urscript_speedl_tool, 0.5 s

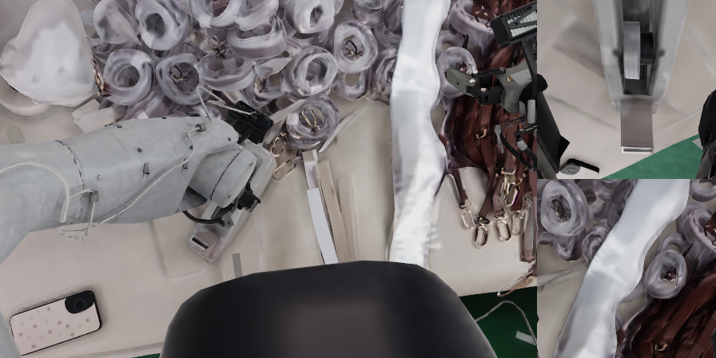R 311 718 320, -31 59 74, 92 -2 39, 120. L -70 885 154, 2 100 4, 84 0 -54, 94. Camera 1007, 0 98 19, 100 0 0

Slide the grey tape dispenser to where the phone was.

speedl(in_tool([0.000, 0.000, 0.000, 0.00, 0.00, 0.00]), a=5) # right
rq_move(0) # right
speedl(in_tool([0.013, 0.005, 0.001, 0.00, -0.01, -0.01]), a=5) # left
rq_move(57) # left
